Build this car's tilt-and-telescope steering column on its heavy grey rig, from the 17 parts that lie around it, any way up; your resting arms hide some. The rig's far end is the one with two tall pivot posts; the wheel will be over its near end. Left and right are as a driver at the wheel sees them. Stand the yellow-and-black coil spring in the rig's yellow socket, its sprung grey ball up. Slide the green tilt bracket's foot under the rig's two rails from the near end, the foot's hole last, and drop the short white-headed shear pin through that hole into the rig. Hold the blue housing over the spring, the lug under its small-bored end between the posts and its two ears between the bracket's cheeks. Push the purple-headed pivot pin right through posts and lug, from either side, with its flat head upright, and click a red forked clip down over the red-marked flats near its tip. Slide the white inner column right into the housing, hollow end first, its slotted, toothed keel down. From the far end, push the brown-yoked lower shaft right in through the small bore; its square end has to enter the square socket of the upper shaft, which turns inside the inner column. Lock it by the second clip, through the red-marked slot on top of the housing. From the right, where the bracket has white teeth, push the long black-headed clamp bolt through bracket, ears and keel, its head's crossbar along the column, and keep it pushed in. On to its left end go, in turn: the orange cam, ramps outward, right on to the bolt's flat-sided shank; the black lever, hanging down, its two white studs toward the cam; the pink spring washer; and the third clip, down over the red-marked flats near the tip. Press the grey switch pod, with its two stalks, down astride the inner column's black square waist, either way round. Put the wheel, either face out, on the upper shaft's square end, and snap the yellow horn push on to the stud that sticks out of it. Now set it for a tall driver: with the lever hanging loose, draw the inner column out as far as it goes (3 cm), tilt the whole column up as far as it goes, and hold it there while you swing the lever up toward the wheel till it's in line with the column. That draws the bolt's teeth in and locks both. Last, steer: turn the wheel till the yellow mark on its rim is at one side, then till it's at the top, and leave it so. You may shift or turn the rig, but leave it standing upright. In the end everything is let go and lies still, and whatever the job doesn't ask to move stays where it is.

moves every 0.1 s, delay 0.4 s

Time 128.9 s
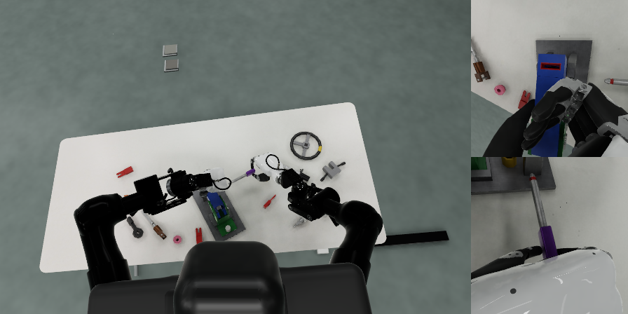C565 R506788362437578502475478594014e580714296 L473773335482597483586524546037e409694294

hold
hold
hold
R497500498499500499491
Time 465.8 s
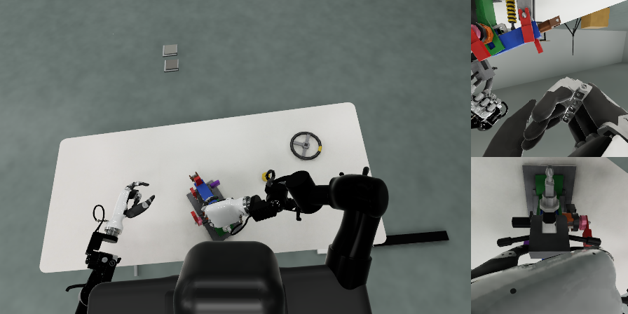C565 R482752313483595526416500446046e564663298 L425752331585501553447495585040e389737216

R500502499
R501503499
R501504499
R501504499
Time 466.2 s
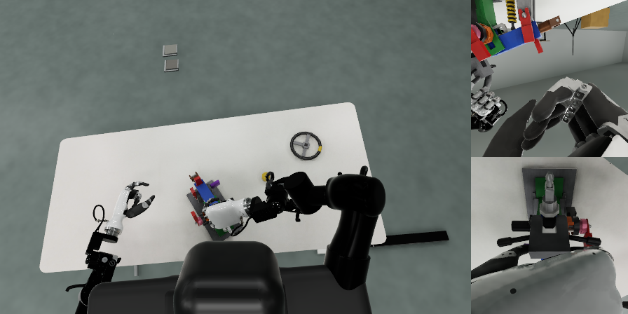C565 R482753312483595525416499446046e563663298 L425752331585501553447495585040e389737216

R501505499
R502505499e494498500
R500500500500500500490
R500500500
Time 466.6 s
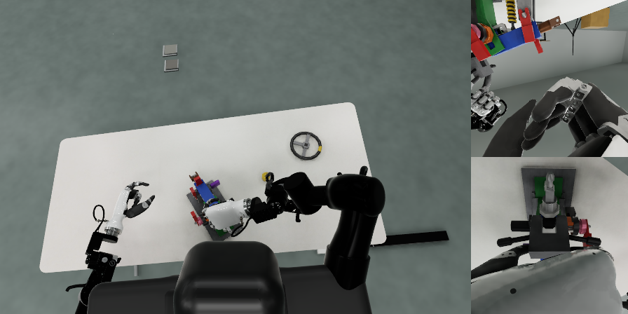C565 R482753312482595526416499446046e562663298 L425752331585501553447495585040e389737216

hold
hold
hold
R500501499
